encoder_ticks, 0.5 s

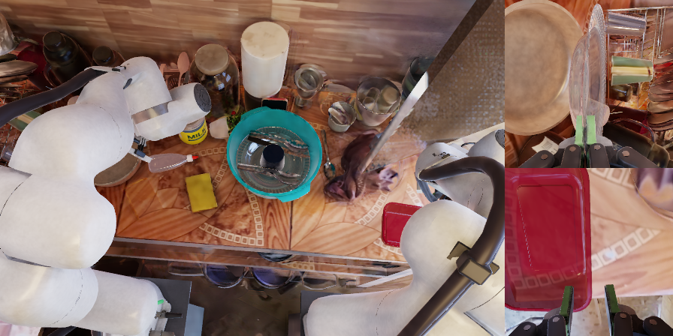R joints 6 -1 -43 -147 -5 142 -117, 340 -542 115, -9 1 -100, 99 -7 -9, 34. L joints -6 2 -5 -139 58 113 135, 452 377 197, 1 79 -62, 1 62 79, 5. Camera -15 -36 1150, 37 2 -93, 8 -100 1
2113,2041,1560,377,1990,3661,718,34,1976,2066,1995,462,2705,3337,3580,5

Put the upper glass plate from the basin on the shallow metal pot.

2113,2041,1560,377,1990,3661,718,35,1972,2113,1996,454,2730,3349,3523,0
